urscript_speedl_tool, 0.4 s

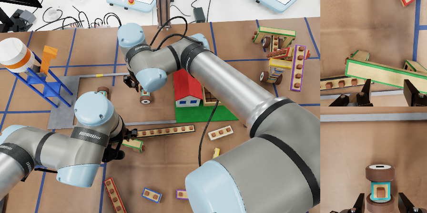R -106 754 419, 0 100 0, 100 0 3, 48. L -176 706 196, -4 100 6, -100 -4 3, 48. Camera 828, -5 91 41, 100 5 0

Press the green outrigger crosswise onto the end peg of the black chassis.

speedl(in_tool([0.000, 0.000, 0.000, 0.00, 0.00, 0.00]), a=5) # right
rq_move(114) # right
speedl(in_tool([-0.001, 0.018, -0.006, 0.12, -0.01, 0.68]), a=5) # left
rq_move(116) # left
